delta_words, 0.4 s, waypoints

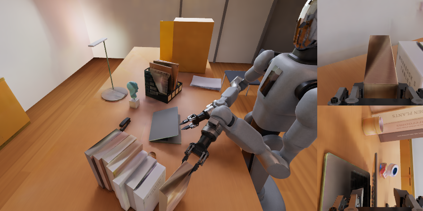R 153 745 765, -90 31 -31, -33 -94 2, 43. L 111 609 370, -62 37 -69, -75 -3 66, 42. Camera 842, 0 60 80, 100 0 0

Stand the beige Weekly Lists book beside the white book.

R down 1 away 1 tipnear 1 tipright 1 close 1 L left 27 down 10 near 15 tipnear 1 ccw 4 tipright 1 close 42
